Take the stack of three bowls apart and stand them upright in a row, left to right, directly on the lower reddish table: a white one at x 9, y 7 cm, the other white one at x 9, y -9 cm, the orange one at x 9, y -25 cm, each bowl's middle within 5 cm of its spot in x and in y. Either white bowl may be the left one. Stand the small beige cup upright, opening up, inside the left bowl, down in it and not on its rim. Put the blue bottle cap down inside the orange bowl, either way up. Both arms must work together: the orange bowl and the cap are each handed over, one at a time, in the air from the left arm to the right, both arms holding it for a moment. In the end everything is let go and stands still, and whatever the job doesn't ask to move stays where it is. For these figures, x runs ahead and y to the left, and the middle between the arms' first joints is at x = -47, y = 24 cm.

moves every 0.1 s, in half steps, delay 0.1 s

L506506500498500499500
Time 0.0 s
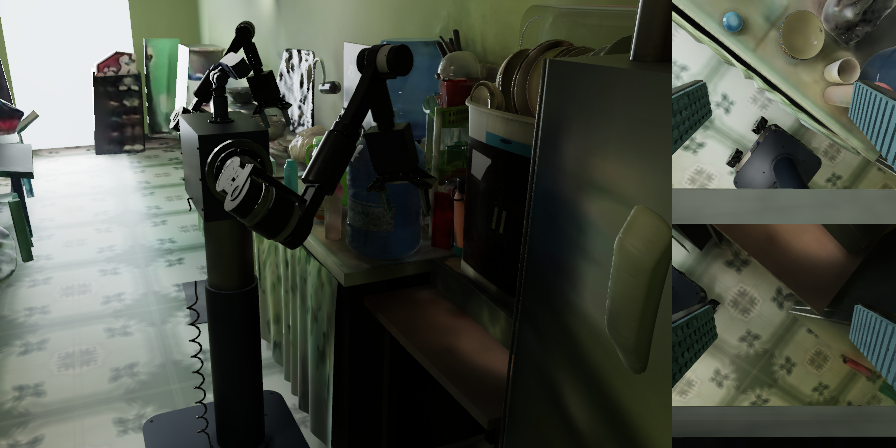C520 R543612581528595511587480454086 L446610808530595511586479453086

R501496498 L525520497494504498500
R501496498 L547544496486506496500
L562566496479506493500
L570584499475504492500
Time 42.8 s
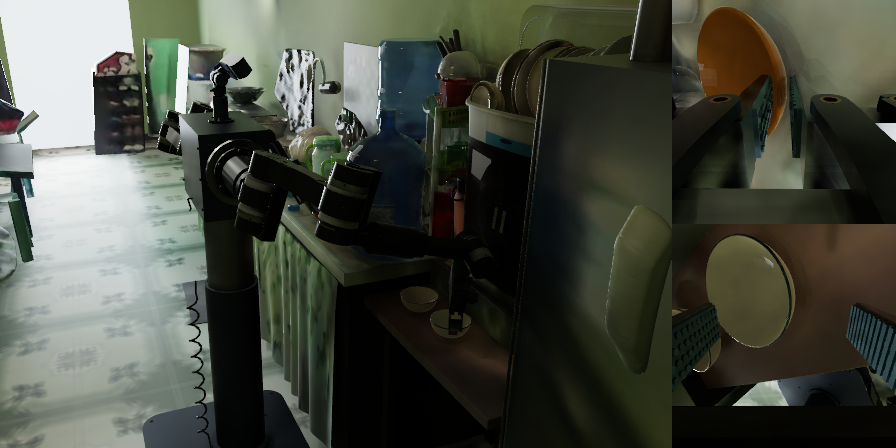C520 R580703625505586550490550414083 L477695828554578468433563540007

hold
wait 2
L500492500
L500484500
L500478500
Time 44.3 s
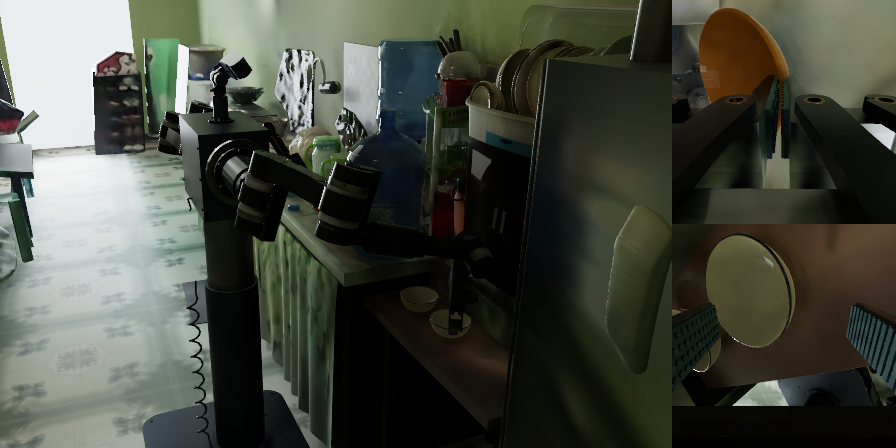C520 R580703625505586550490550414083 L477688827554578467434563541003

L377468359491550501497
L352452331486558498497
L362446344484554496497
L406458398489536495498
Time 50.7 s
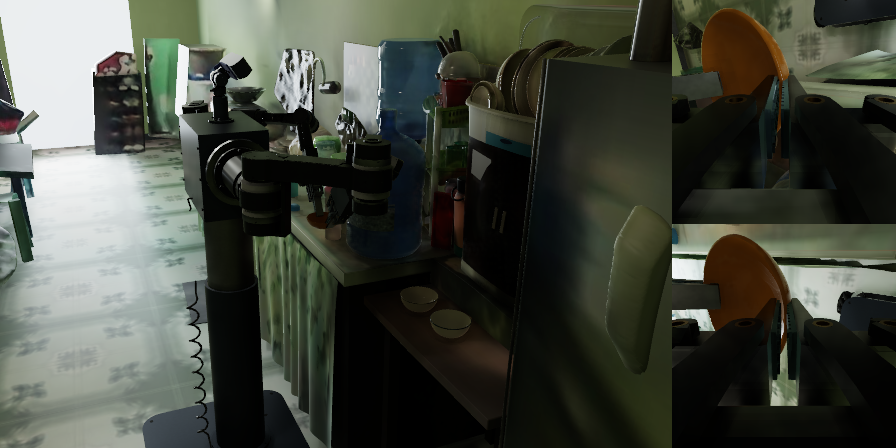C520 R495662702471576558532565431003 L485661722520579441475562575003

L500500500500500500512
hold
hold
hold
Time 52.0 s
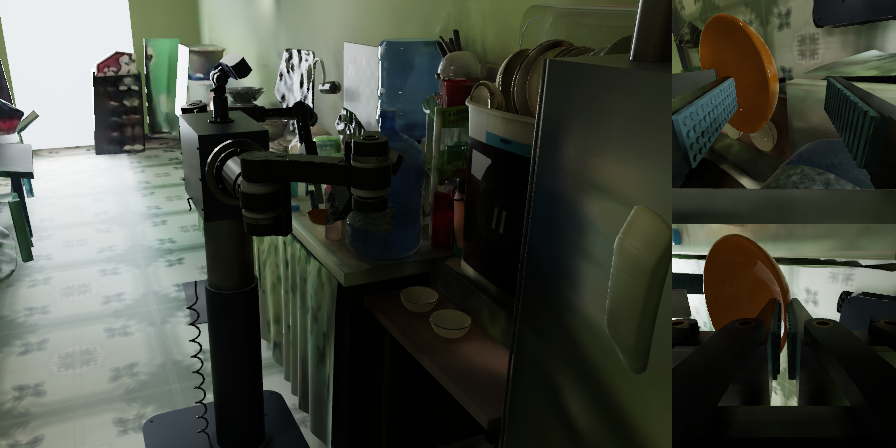C520 R495659701471576558532565431003 L484655726519579442475562575060

R500488500 L497486512
R500496500 L500494504
hold
hold
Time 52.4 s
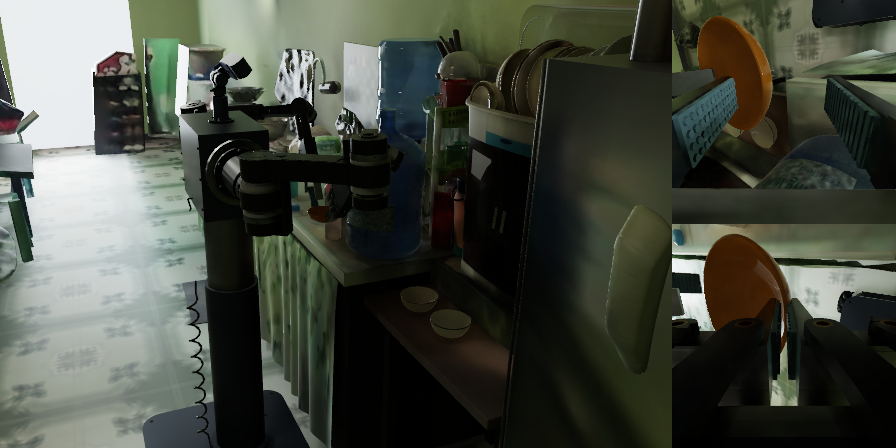C520 R495657701471576558532565431003 L483653728520579442475562575060

hold
R511502500501502503497
R545506497504510506497
R588514487507520509497
R635526468509532510497
R672544442508540512497
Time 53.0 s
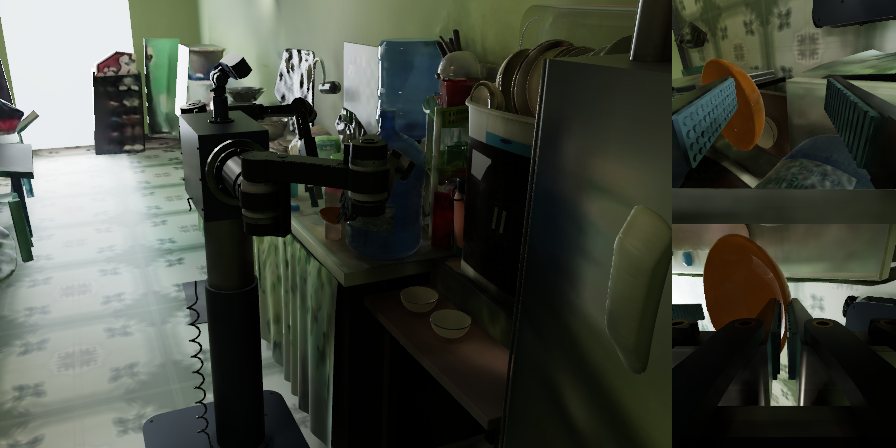C520 R508659700473573563522569431003 L483653728520579442475562575060

R699564408506548511497
R714584369502554510497
R713602325500556506497
R699614284495558502497
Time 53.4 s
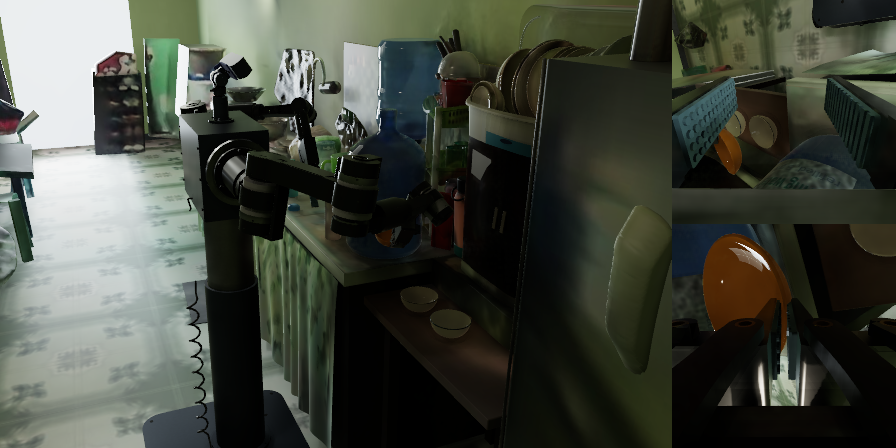C520 R549673678493569572494572431003 L483653728520579442475562575060

R675614255489556500497
R640606240484552497497
R606590243483546495497
R572570272483536495497
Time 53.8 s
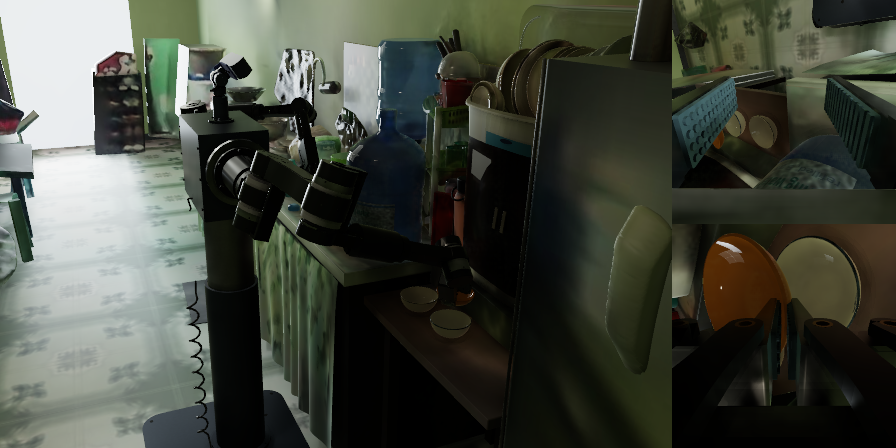C520 R586697621524575562466566433003 L483653728520579442475562575060

R546548320484528497497
R522526390490516498497
R507510457496506498497
R502502490
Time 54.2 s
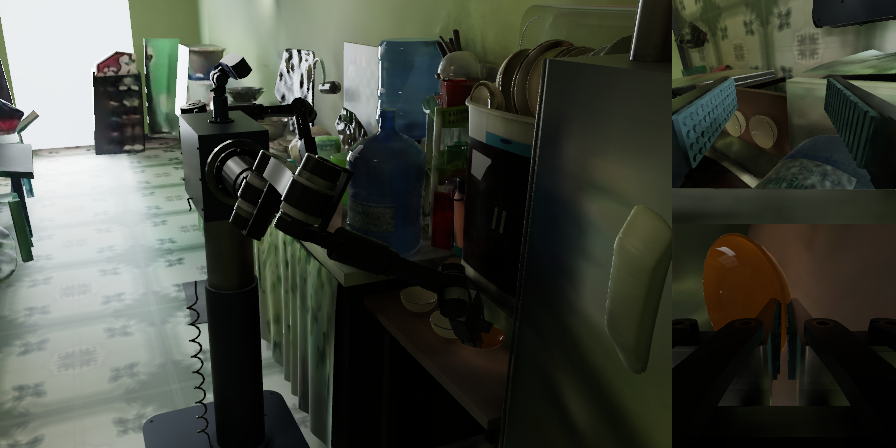C520 R592704596533579552459561433003 L483653728520579442475562575060

hold
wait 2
R499512502
R500524500
R499530502
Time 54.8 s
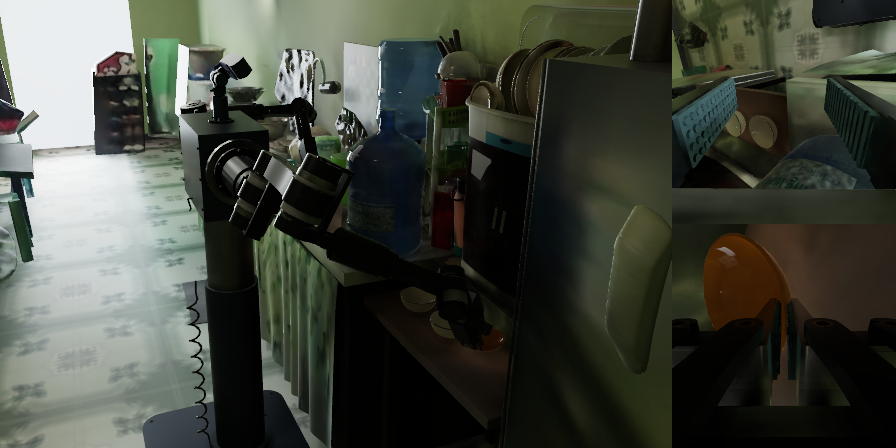C520 R592705596533579552458561433003 L483653728520579442475562575060

R499530502
R499518502
R500518500498500499497
R500524500
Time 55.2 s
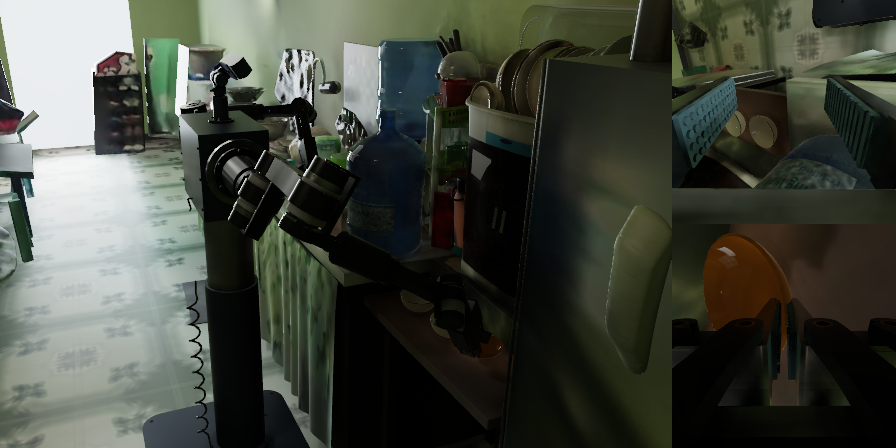C520 R592710596533579552458561433003 L483653728520579442475562575060

R497516501
R497512501
R500516500
R500516500
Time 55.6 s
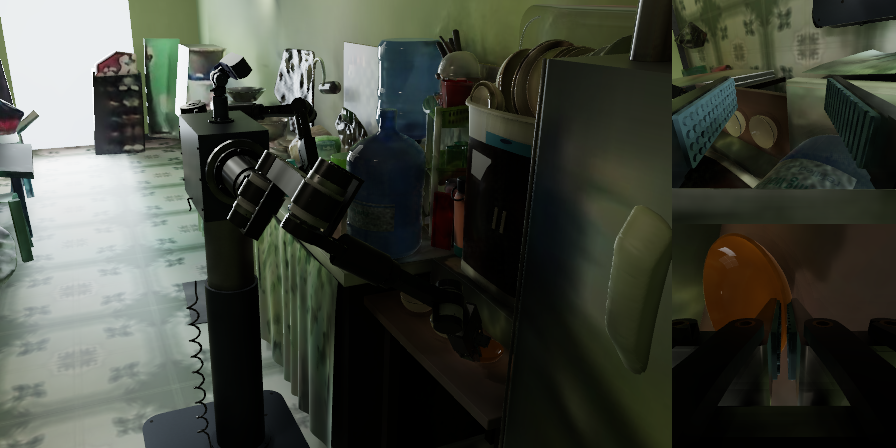C520 R592714596533579551459561432003 L483653728520579442475562575060

R500512500
R500506500500500500515
R500502500500500500515
R500500500500500500513
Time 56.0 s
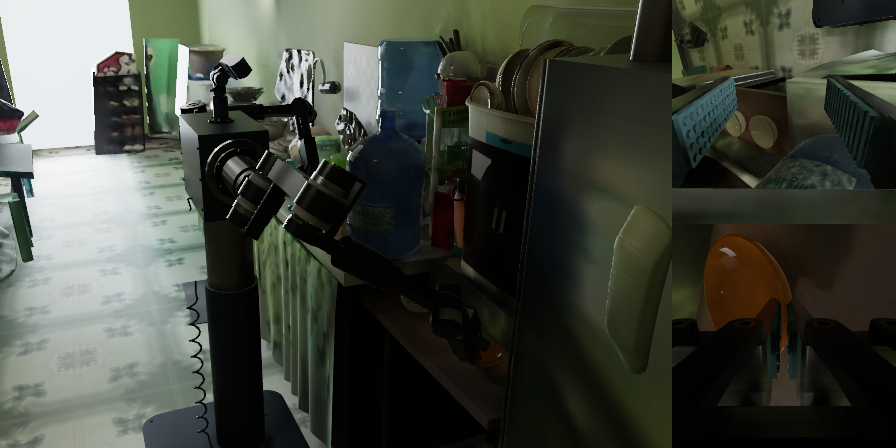C520 R592716596533579551459561432008 L483653728520579442475562575060

hold
hold
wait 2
R498492495
R494482489
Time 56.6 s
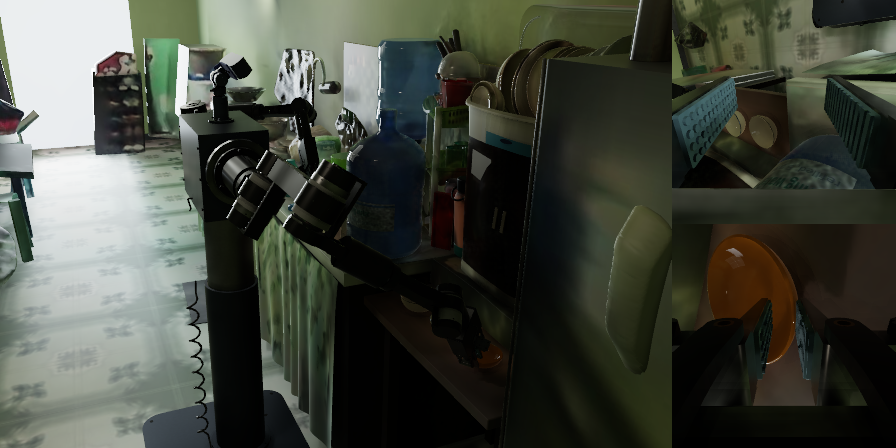C520 R592716596533579551459561432016 L483653728520579442475562575060

R493478486500500500522
R493478486500500500522
R493478486500500500540
R493476486498500499527
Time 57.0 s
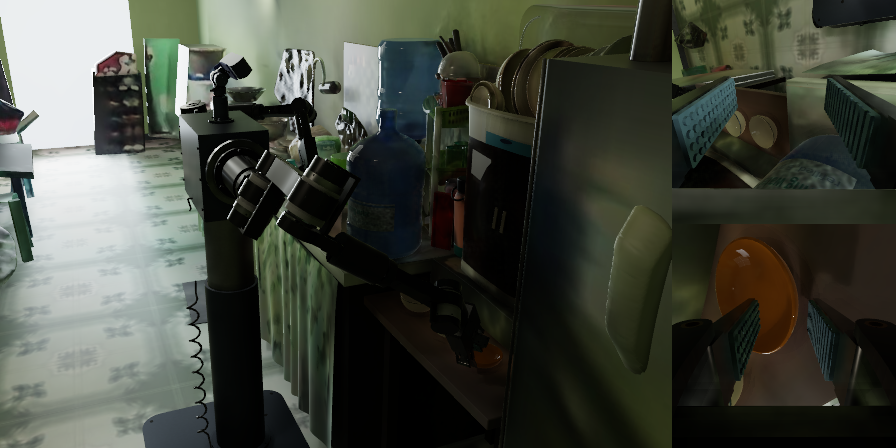C520 R590711593533579552459561432039 L483653728520579442475562575060

R492476488500500500540
R494478489501500498527
R497488492500500500518
R499496497500500500506
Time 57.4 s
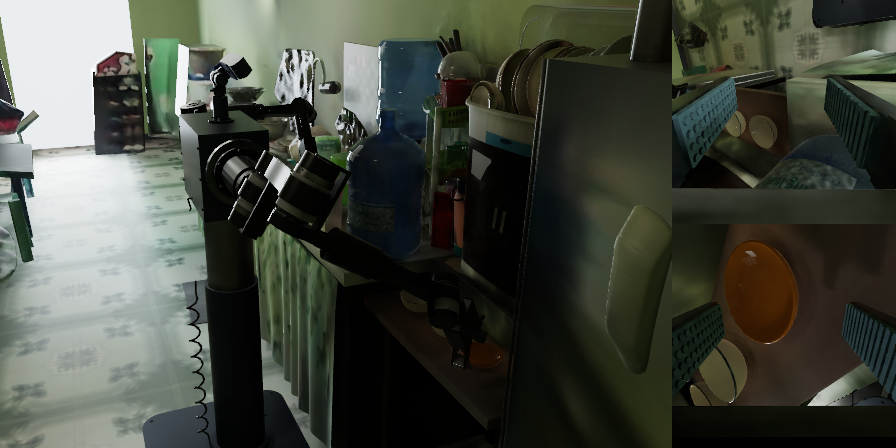C520 R589707591533579551459561432080 L483653728520579442475562575060

hold
hold
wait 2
L500504515503500497500
L501512555508500492500
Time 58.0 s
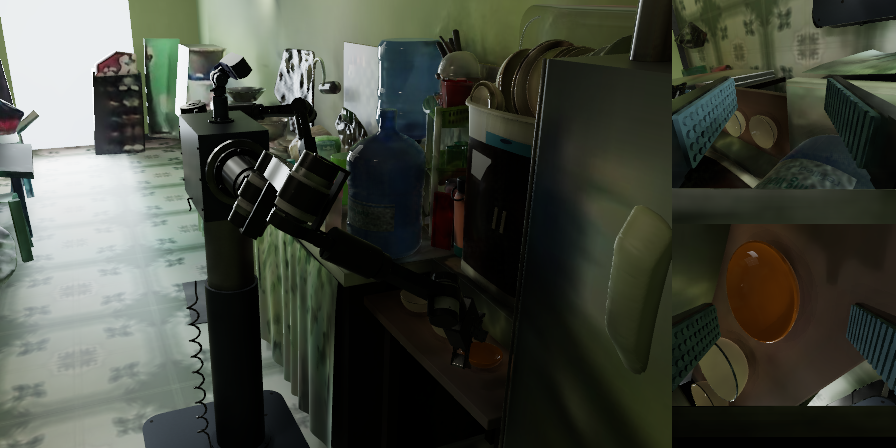C520 R589707591533579552459561432083 L483653728520579442475561575060

L497522605514500488500
L486532642519500486500
L470538659521498487500
L455538659521498491500
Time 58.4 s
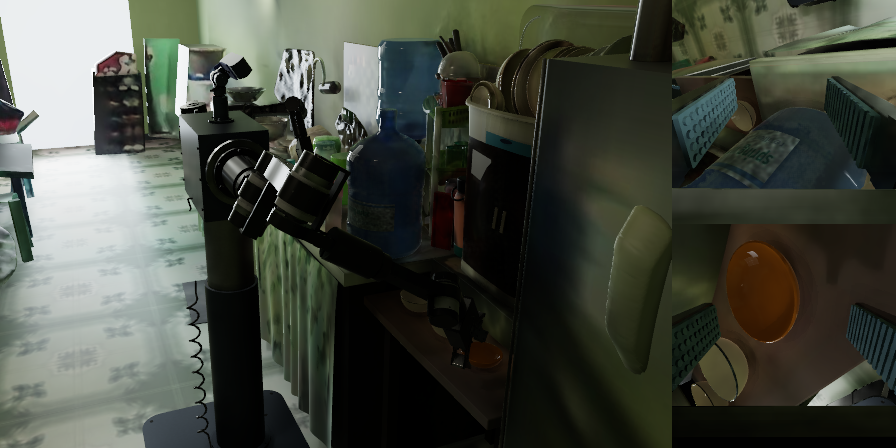C520 R589707591533579552459561432083 L481658751527583451482555582060

L447536642520498493500
L449530611517500496500
L465518568509498499500
L487506527
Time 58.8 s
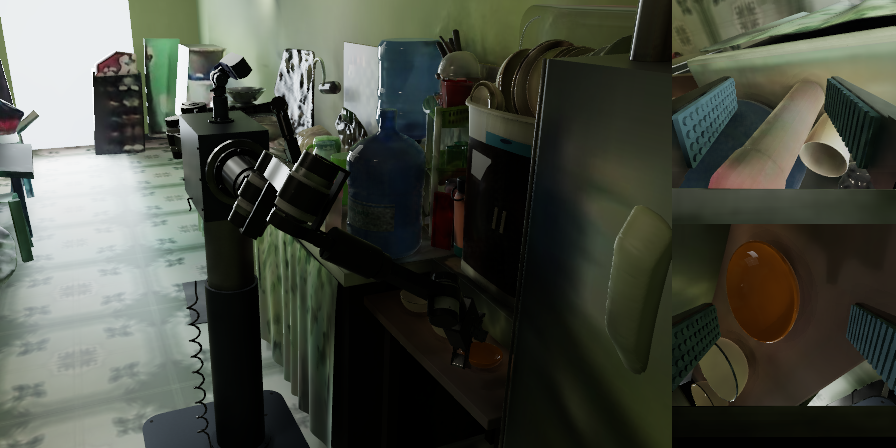C520 R589707591533579552459561432083 L471665778530587462484544588060

L498502506
hold
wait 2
L504516541508496497500
L504554640524484490500
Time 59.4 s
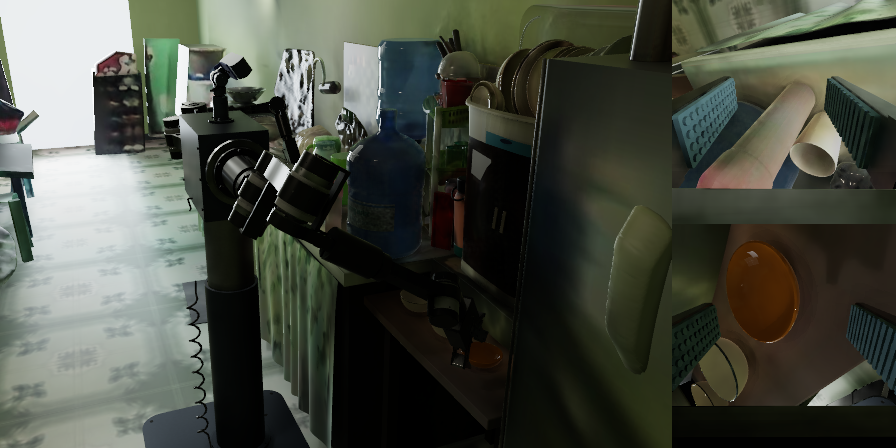C520 R589707591533579552459561432083 L470666781531588463484543589060

L475594754543472490500
L418608819558468496500
L432562693534482501500
L413544656530486506500
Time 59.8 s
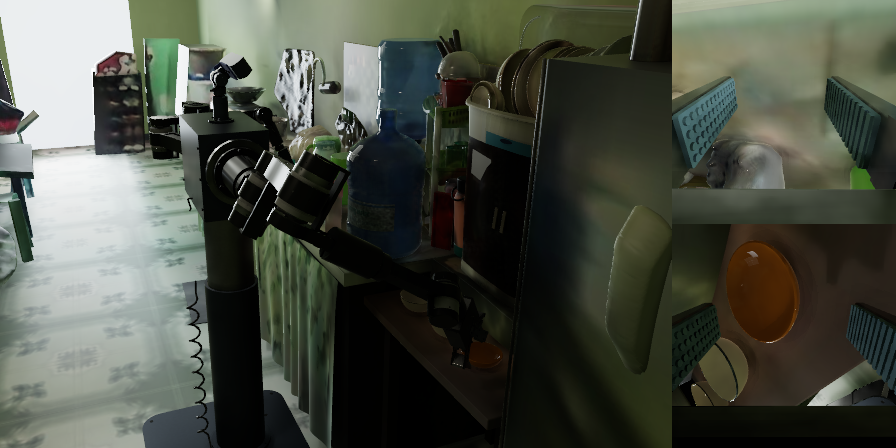C520 R589707591533579552459561432083 L462683829539592497471516594060

L414536644532492507500
L443520584517492505500
L490504513
hold
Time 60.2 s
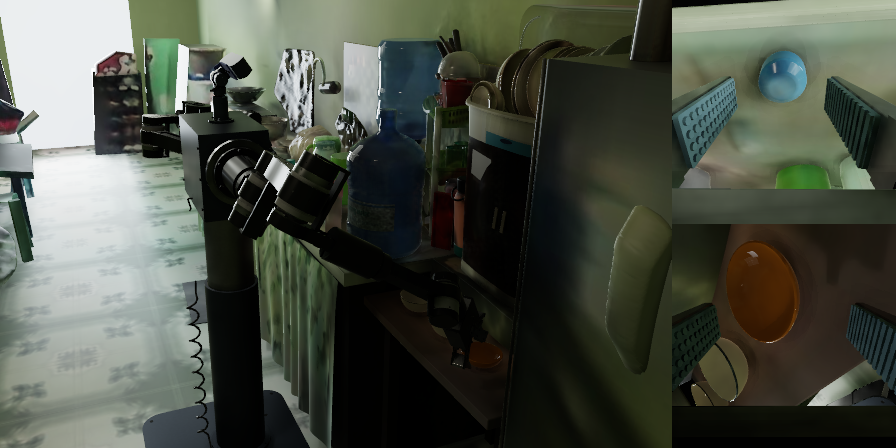C520 R589707591533579552459561432083 L450688850535593513466500594060

hold
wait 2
L503510503
L507520505
L509526504
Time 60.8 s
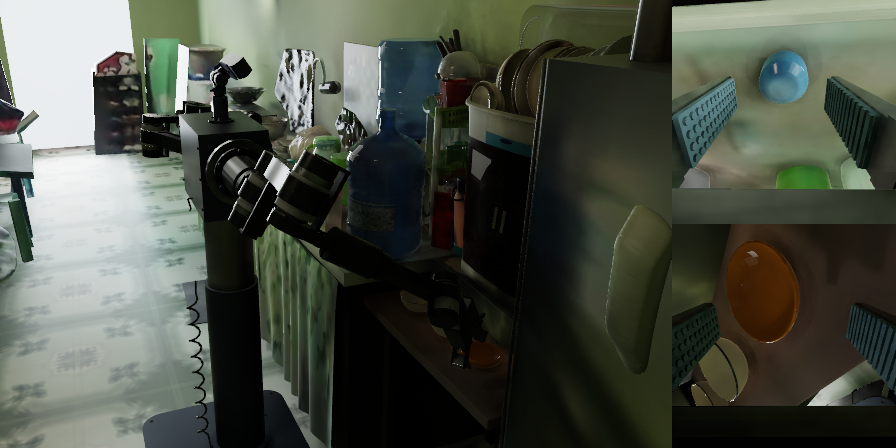C520 R589707591533579552459561432083 L450690850535593513466500594060

L509526504
L509526504
L509526504
L509526504
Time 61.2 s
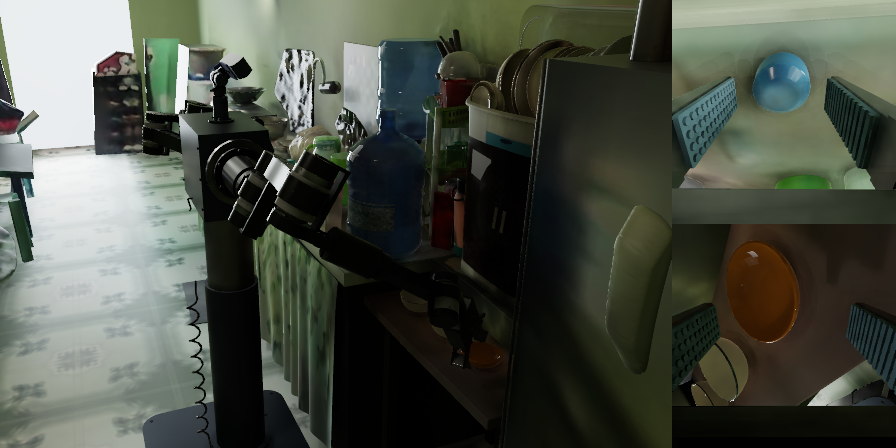C520 R589707591533579552459561432083 L452696851535593513466500594060

L509526504
L506514502499502502495
L502504501499502502495
L500500500500500500495
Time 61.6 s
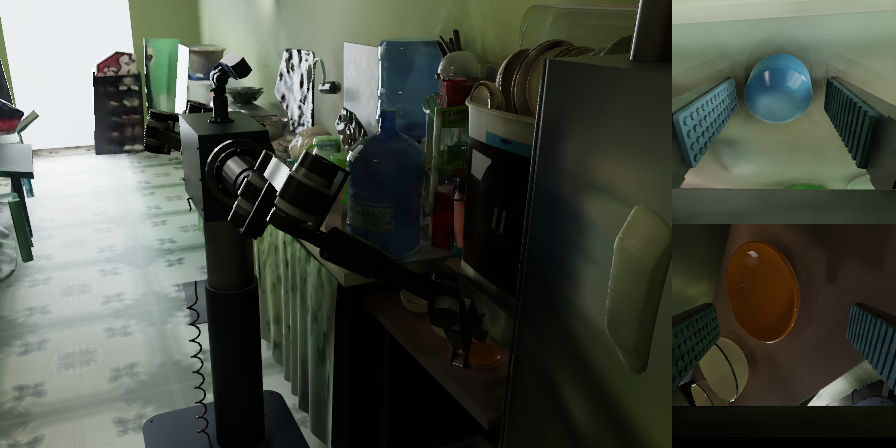C520 R589707591533579552459561432083 L453699852535593513466500594058

L500500500500500500490
L500500500500500500490
L500500500500500500490
L500500500500500500490
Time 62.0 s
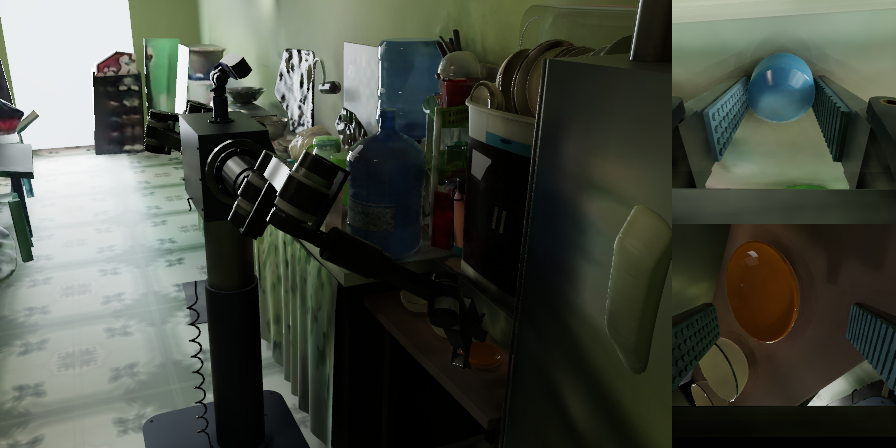C520 R589707591533579552459561432083 L454699852535593513466500594044

L500500500500500500495
L500500500500500500490
L500500500500500500495
L500500500500500500495
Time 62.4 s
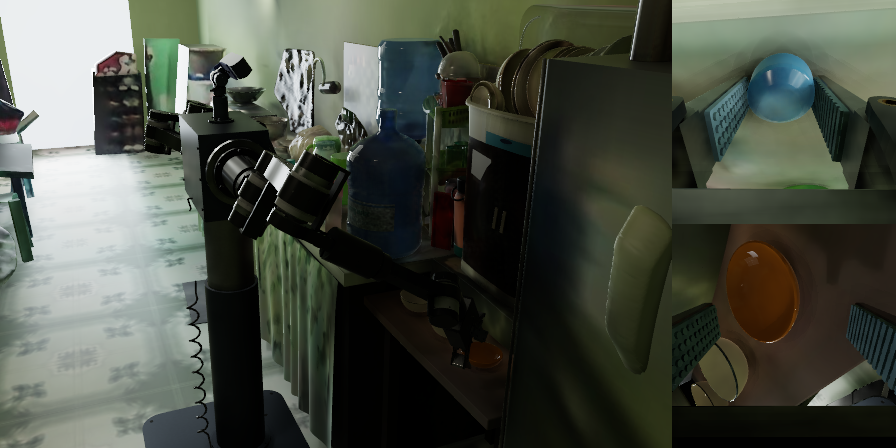C520 R589707591533579552459561432083 L454699852535593513466500594043

L500488500500500500495
L502476501500500500505
L502482501
L500480500
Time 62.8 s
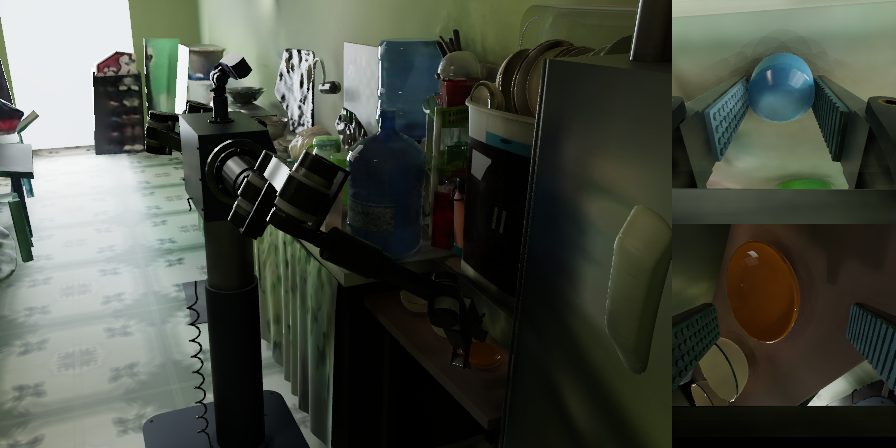C520 R589707591533579552459561432083 L454696852535593513466500594043

L500474500
L500480500
L500480500
L500474500
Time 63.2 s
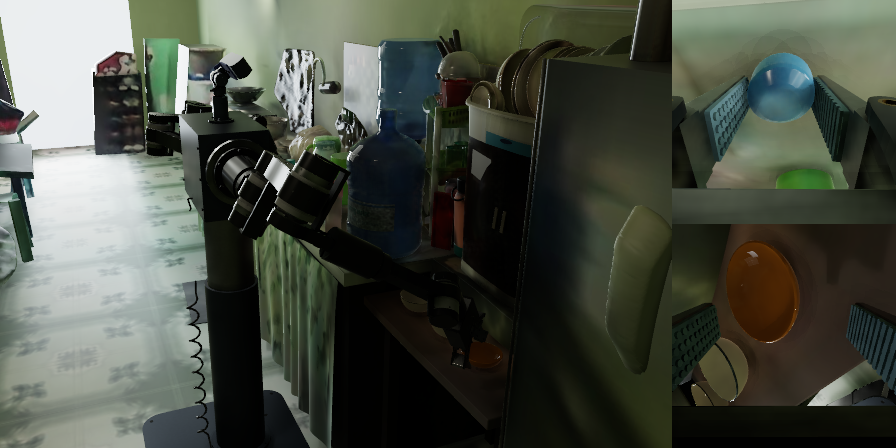C520 R589707591533579552459561432083 L454692852535593513466500594043

L500480500
L500480500
L499476502
L501482503
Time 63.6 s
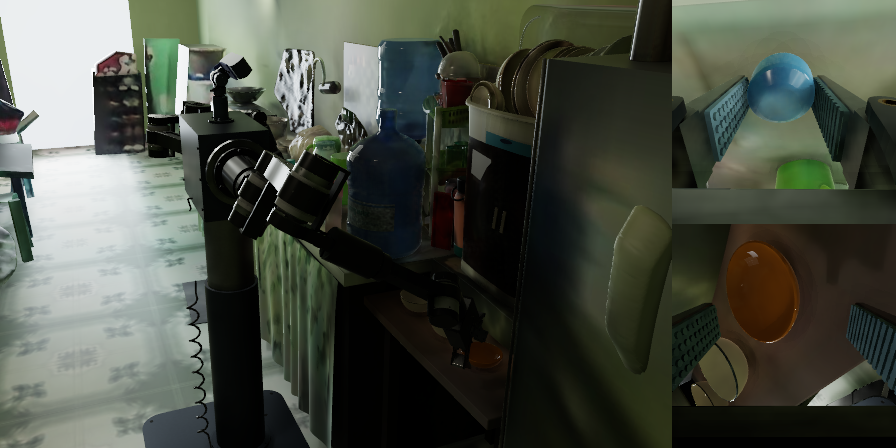C520 R589707591533579552459561432083 L454687852535593513466500594043

L502480501
L500474500
L500480500
L500492500
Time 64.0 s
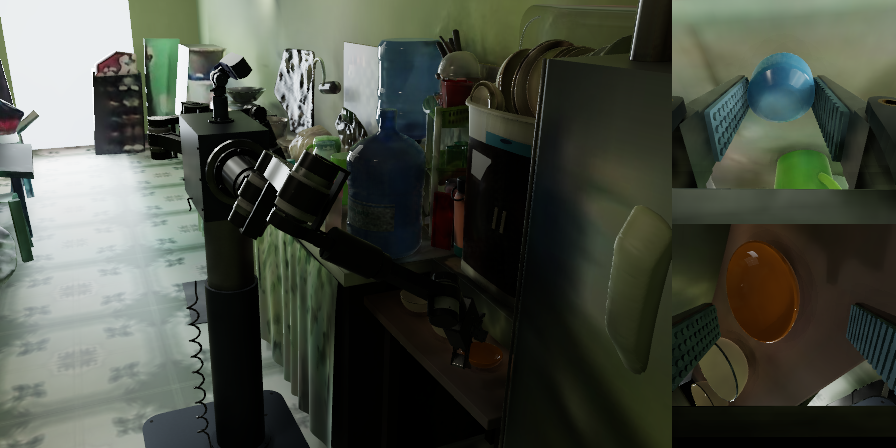C520 R589707591533579552459561432083 L454683852535593513466500594043

hold
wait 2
L503502493498500499500
L512508472492500499500
L523516440482498497500
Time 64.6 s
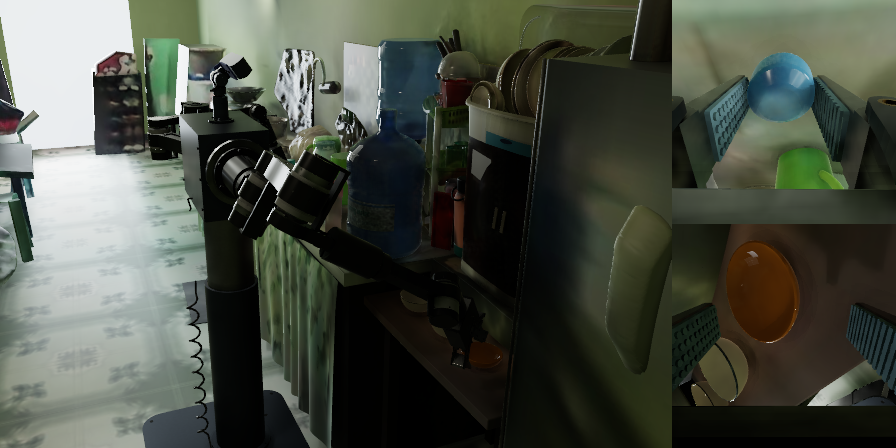C520 R589707591533579552459561432083 L454683851535593511466501594043

L532520409473498497500
L539522382464498498500
L541522357457496499500
L539518334450494501500
